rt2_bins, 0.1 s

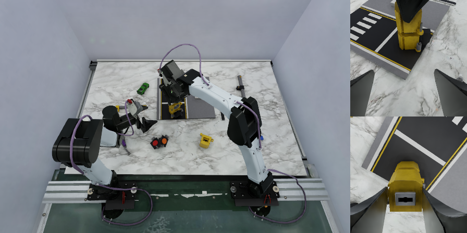R 393 41 107, 40 27 -87, 57 -82 1, 44. L 330 151 89, 53 -84 -11, -85 -53 -1, 85. Camera -108 40 840, 49 -1 -87, -1 -100 0

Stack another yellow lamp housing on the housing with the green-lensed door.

0 129 129 126 129 128 129 255 128 128 128 128 128 127 1
